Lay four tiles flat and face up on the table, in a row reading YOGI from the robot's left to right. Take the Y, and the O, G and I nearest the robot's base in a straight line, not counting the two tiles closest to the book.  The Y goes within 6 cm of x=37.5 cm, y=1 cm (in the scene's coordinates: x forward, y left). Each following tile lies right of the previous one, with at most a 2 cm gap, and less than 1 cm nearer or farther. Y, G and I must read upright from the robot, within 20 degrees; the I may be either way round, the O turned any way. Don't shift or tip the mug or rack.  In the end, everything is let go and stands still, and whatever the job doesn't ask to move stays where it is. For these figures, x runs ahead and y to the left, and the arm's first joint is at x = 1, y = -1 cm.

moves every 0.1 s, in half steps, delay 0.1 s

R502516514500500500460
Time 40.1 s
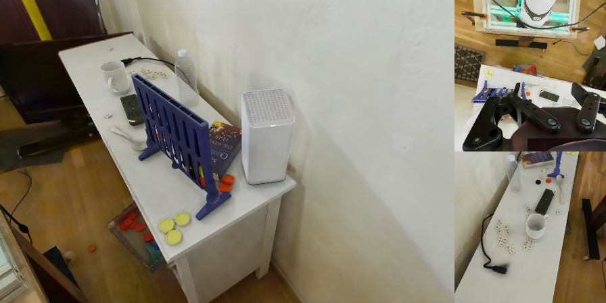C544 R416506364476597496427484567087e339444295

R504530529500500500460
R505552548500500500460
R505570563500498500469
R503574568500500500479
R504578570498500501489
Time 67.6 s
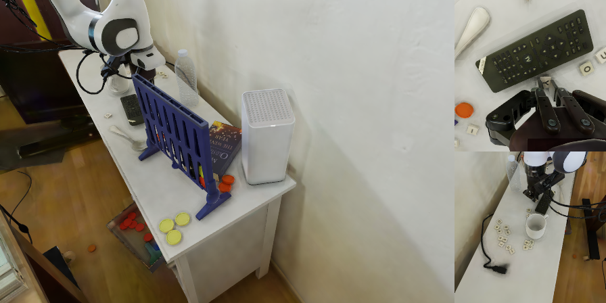C544 R429639448496600499498501600017e397483384

R491392478
R483362461503504497490
R478344449505508496490
R468372425507516495490
R460406408508522494490
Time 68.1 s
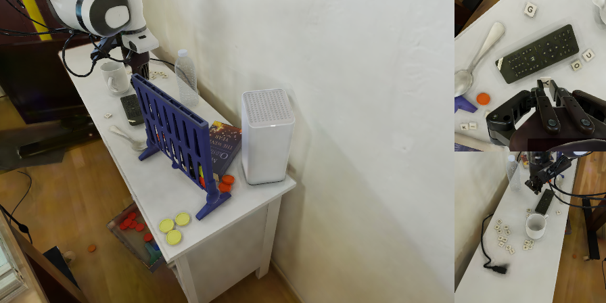C544 R426621444496600500501500600017e393471377

R462440406510524493490
R468482409512526493490
R474510415513528490490
R480528419515528489490
R488530420514530487490
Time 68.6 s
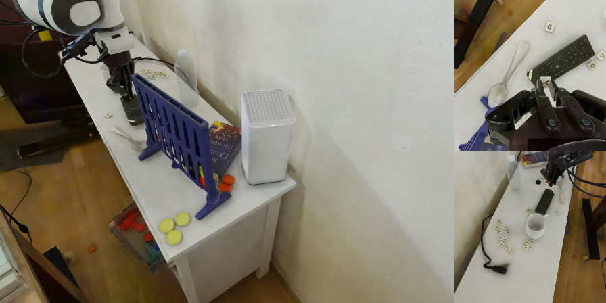C544 R419619428497600503516498599017e389461370

R492528421516530487490
R497528423516532487490
R503522420514532487490
R507516416514532487490
R512510416514532487490
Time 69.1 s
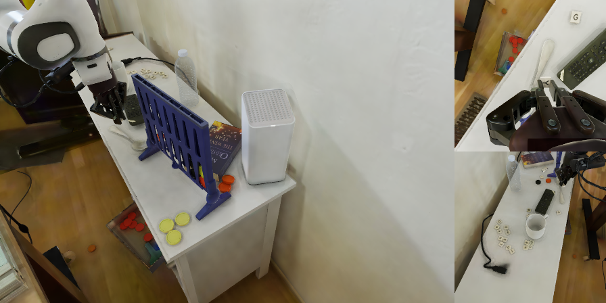C544 R416626409505600508538491592017e390462370

R516504417513532490490
R516500417511530491490
R520496420512530493490
R525496422510530493490
R530498422507532497490
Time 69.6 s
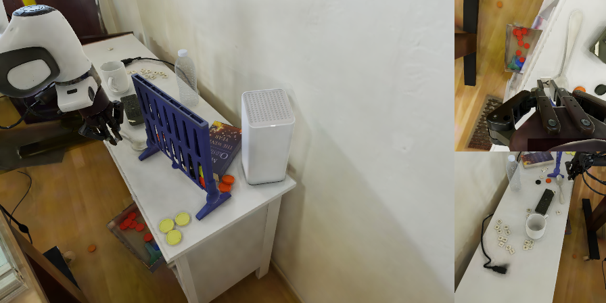C544 R419629391511599509555487582017e396464368

R526498443506524499490
R531502456505520502490
R532504469504518505490
R527504482506512504490
R527510491505510507490
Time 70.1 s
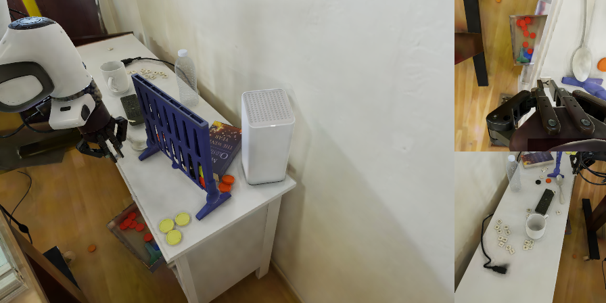C544 R423630377510599505567489573017e403465364

R524514500504506509490
R525516509504504509490
R523518518504502505490
R521518524505500502490
R516520526506498499490
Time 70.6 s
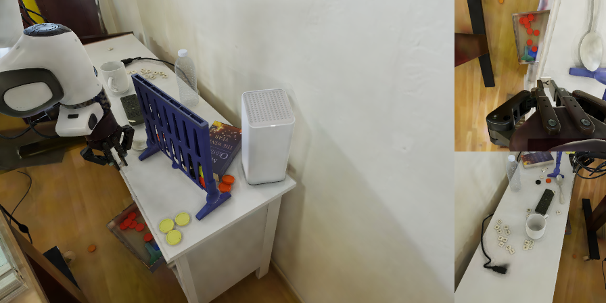C544 R426633374506600503571494570017e407466361

R513518525506498499490
R514518527506498499490
R516516528508498499490
R516514528508496499490
R516508526508496499490
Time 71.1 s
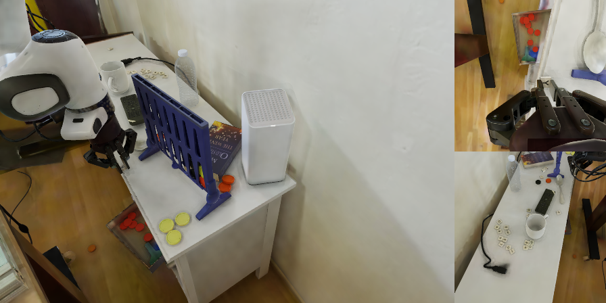C544 R426636375505600502571495570017e409469362

R515504524508498499490
R515500524507498497490
R515498524509498496490
R514498522509498496490
R514498522507498497490
R514498522507498497490
R514498522509498496490
R514498522509496496490
R514498522509496496490
R515498524509496496490
R515498524509498496490
R515498524509498496490
R515498524509498496490
R515498524509498496490
R515498524509496496490
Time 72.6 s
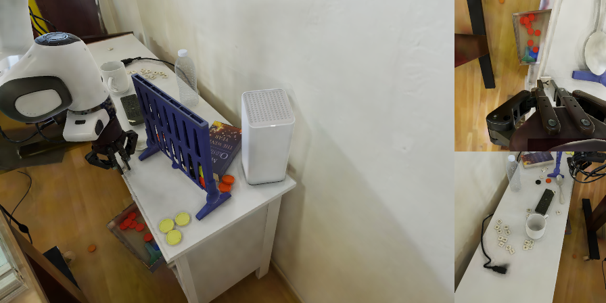C544 R426637376505600503571494570017e410470363

R512498519507498497490
R509500511
R506500508
R504500509
R503498507
R503498507
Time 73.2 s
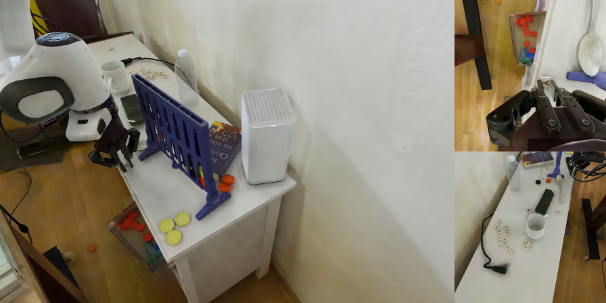C544 R428637377506600505571492570017e410471362

R504500505
R504500505
R502500506
R502500504
R502498504
R502498504
R502498504
R502498504
R502498504
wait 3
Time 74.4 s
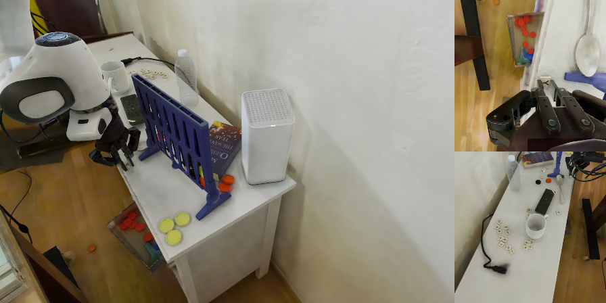C544 R428637378507600506570491570017e411471362

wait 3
R500506500
R501512502
R501512502
R503512501
R503510501
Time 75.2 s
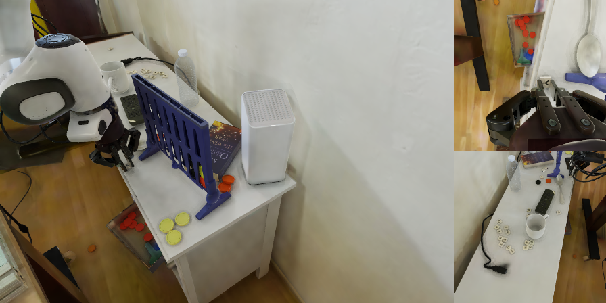C544 R428638378506600506570491570017e411472362

R503508501
R503506503
R503504503
R503502503
hold
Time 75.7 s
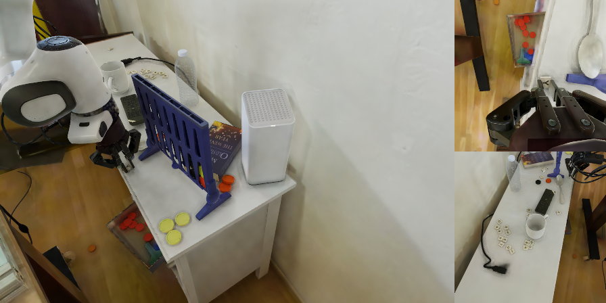C544 R428638378507600506570491570017e412473363

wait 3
R503502501500500500516
R500502500500500500516
R500502500500500500516
R500502500500500500509
hold
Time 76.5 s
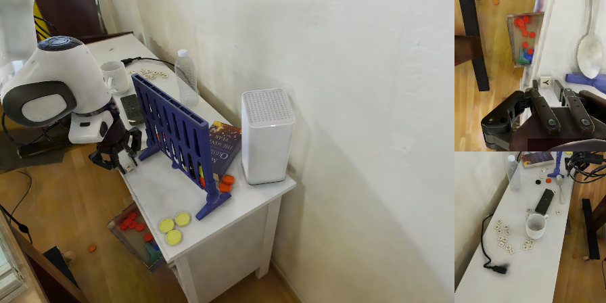C544 R428639378507600506570491570033e412472363

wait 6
R500480500
R500460500
R474442516497492503500
R444426531496486506500
R433428551493482509500
R433432566490484511500
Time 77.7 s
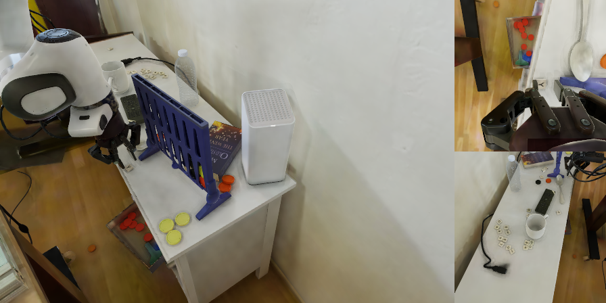C544 R425634383505600507567492574033e407468363

R442442573490488511500
R462454579490494511500
R482464584490498511500
R494472587490500511500
R501478589490502511500
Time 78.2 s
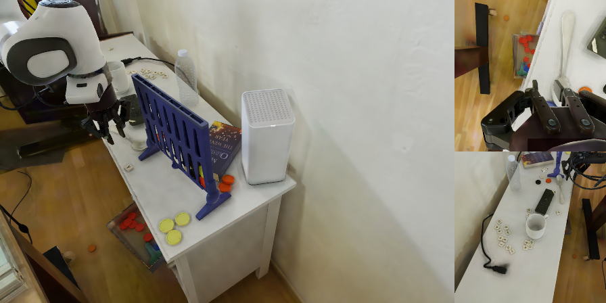C544 R418627399498600503562499578033e396461365

R505482592491504508500
R503484592491506508500
R502488595491508508500
R501494598492508508500
R501500598492510506500
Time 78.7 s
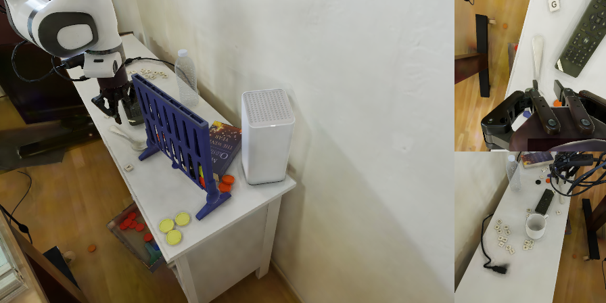C544 R420624417494600500563504577033e392462369

R501504598491510504500
R500504600491512504500
R498504601492512501500
R497504604493514499500
R494504603492516497500
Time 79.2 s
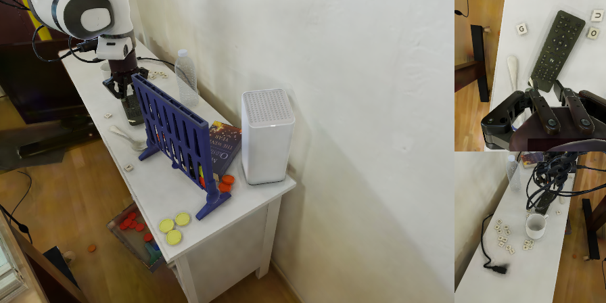C544 R421623435493600498568506573033e389467376

R494504603491516495500
R492502603492518492500
R492502603492518491500
R491504585492516491500
R490504578492514491500
